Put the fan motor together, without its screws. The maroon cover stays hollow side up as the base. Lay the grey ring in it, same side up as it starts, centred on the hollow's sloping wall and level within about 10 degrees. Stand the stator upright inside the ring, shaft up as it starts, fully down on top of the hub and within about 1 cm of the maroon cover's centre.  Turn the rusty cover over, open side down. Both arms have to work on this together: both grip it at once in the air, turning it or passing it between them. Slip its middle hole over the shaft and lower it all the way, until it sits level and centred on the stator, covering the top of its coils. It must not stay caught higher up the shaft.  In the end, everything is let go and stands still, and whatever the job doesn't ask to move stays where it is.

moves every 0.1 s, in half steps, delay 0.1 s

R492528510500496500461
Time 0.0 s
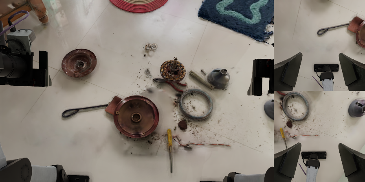C563 R597639321503589545600500494087 L419637331503587549600500494087

R482554519498490501461
R478568527500486500476
R474560534508484498500
R475552538513484496500
R475548538515482496500
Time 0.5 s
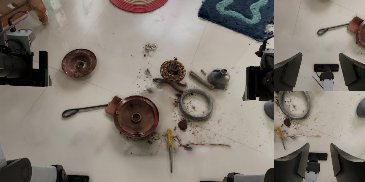C563 R594654324499593537600502498048 L419637331503587549600500494087

R474550540515482496500
R474552542514482498500
R474550542514482498500
R475552544514480498500
R471560545512480499500
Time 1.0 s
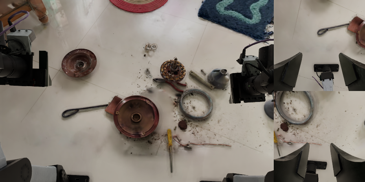C563 R589670329496593538600501508048 L419637331503587549600500494087

R471564545510480499500
R472570547506480500500
R472572547506480500500
R473568545506480500500
R477546535506484500500
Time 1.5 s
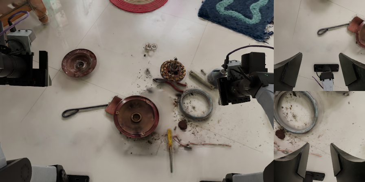C563 R585685334492593537598501518048 L419637331503587549600500494087

R482536534507488502500
R484530531507492502500
R485534527504492501500
R485534521502492501500
R486528518502494501500
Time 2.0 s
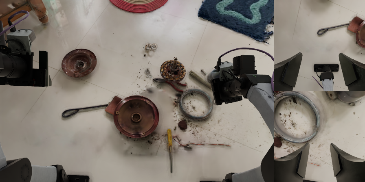C563 R583692339491592538598500521048 L419637331503587549600500494087

R488524516502494501500
R487520514502494501500
R489520511502494501500
R488522509501494502500
R488520508
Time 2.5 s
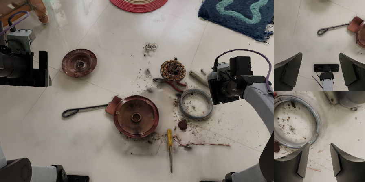C563 R583696341491592539598500522048 L419637331503587549600500494087

R487516506
R488510503
R488506501
R490506501
R490506501
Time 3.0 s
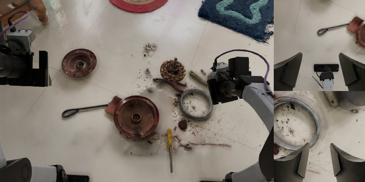C563 R583697342491591539597500522048 L419637331503587549600500494087

R489506499
R489506499
R489506499
R489506499
R489506499
R491506498
R494506500
R498504501
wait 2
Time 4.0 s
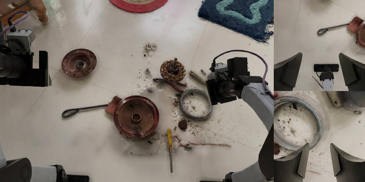C563 R582698342489592539597501524048 L419637331503587549600500494087

hold
R496520509
R497540518
R494556522
R494556524
R495540526
R495528528506502498500
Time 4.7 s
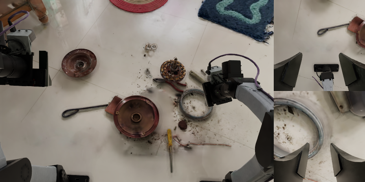C563 R580708344489593536597502525048 L419637331503587549600500494087

R498512521506502498500
R500504515
R504500507504504499460
R504500505502504499460
R502502501502504499469
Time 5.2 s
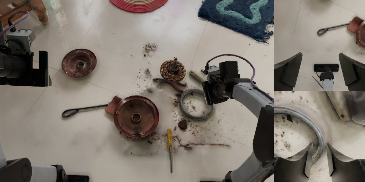C563 R580710347489591539597501526014 L419637331503587549600500494087

R502500499500502500487
R501502498500502500488
R501502498500502500488
R501502498498502501488
R501458498
R501414498
R491376496
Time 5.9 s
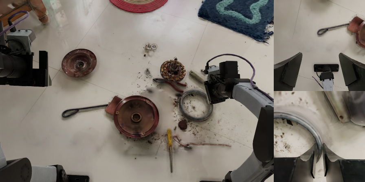C563 R580709346489592537597501526013 L419637331503587549600500494087

R482342501
R454352498508502500490
R433374483509502502490
R426404473505504503490
R424430471502506501490
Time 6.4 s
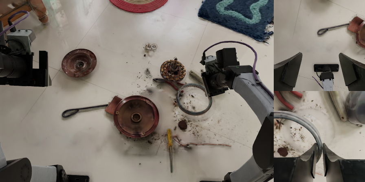C563 R570693346488593536595501532013 L419637331503587549600500494087

R425436477504508501490
R426434487511510501490
R421434493514510505490
R422434496514512505490
R423434498514512505490
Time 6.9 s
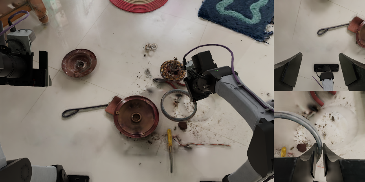C563 R553693341488594532593500536013 L419637331503587549600500494087

R421436499514512506490
R418444498512512505490
R420452497510510506490
R419458499507510504490
R419464499507510504490
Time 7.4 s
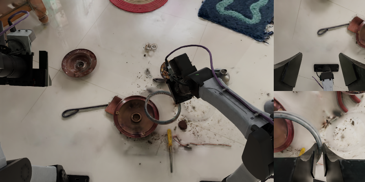C563 R535689338486593534592500539013 L419637331503587549600500494087

R421464499507512502490
R418462498507512504490
R421460499507512504490
R428460501508512506490
R447462504507512504490
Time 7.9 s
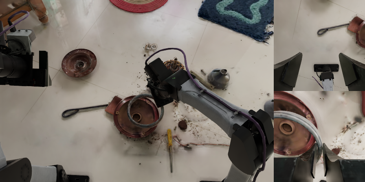C563 R518689335485593534591499541013 L419637331503587549600500494087

R469478508507512504490
R484488511507512504490
R491496513507512504490
R489498513509512504490
R487502514510510506490
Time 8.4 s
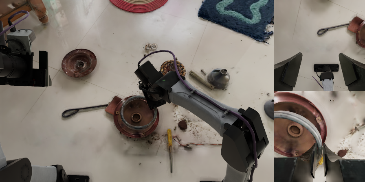C563 R515692333487593533592499540013 L419637331503587549600500494087

R484500517510510506490
R482496519510510508490
R483492521511510509490
R483492521513508509490
R484490519510508508490
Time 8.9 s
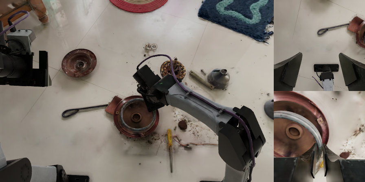C563 R514696333488594533592499539013 L419637331503587549600500494087

R484484519510508508490
R487480520510508508490
R487476520510508508490
R489476520510508508490
R489476520510508508490
R489476520510508508490
R489476520510508508490
R489476520510508508490
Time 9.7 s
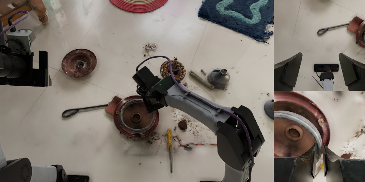C563 R513697333487594533592499539013 L419637331503587549600500494087

R490476517510508508490
R492478515508506506490
R493478512507504504490
R494480510505502505490
R494480508505502505490
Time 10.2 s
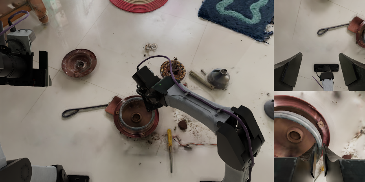C563 R513697334487593535593499537013 L419637331503587549600500494087

R494480508505502505490
R494480508505502505490
R494480508505502505490
R494480508505500505490
R494480508505500505490
R494480508505500505490
R494480508505500505490
R494480508505500505490
R493488504505500503490
R490494503
R490500501
R492502500
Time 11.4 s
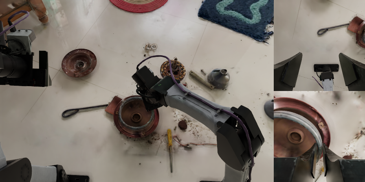C563 R512697334487592536593499537013 L419637331503587549600500494087

R496508499
R499514498
R503522497
R505520495
R505516495
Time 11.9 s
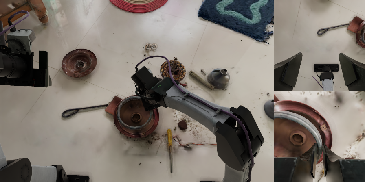C563 R511697335485591538593500537013 L419637331503587549600500494087

R503512497
R503512497
R505512495
R505512495
R505512495
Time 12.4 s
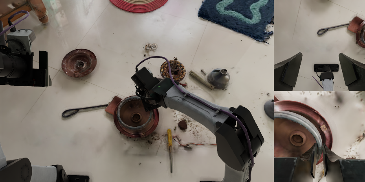C563 R511698335485591538593500537013 L419637331503587549600500494087

R505512495
R505512495
R505512495
R505512495
R505510495
R503508495
R501506498
R501504498
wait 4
R501510498498498499490
R501518498
R501526498495498495490
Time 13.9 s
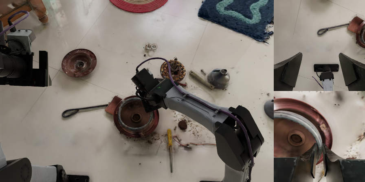C563 R511699334486592537593499536013 L419637331503587549600500494087

R503532497494498493490
R507532496492498492490
R511532493493498491490
R514530490493498489490
R518534489491498488490
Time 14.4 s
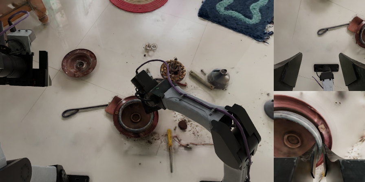C563 R512702334488593536593498536013 L419637331503587549600500494087

R516532489491498488490
R516532489491498488490
R516532489491498488518
R516532489491498490518
R516532489491498490516
R519532486491498488500
R521532486490498486500
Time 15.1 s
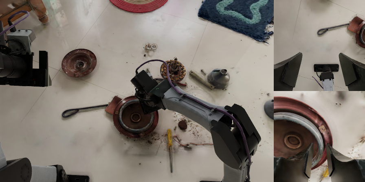C563 R511702334487592536593499536030 L419637331503587549600500494087

R521532486490498486500
R521532486490498486500
R521504486490498486500
R521474486490498486500
R519430486491498488500
R521392486491498488500
R538382502493498489530
R558384515493500489530
R578426528495500489518
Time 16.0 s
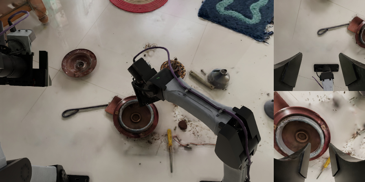C563 R508683339485590540593500536059 L419637331503587549600500494087

R590462542495500489500
R589490546493498489500
R561494527493494491500
R549492534497492497500
R548500541498492499500
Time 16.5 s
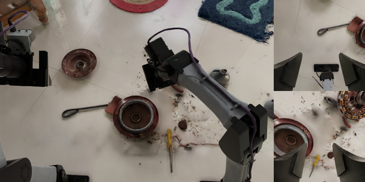C563 R522676350488589543595497531060 L419637331503587549600500494087

R553500558500494500500
R543502550
R539504558502494501500
R537504560503492503500
R538502569505492505500
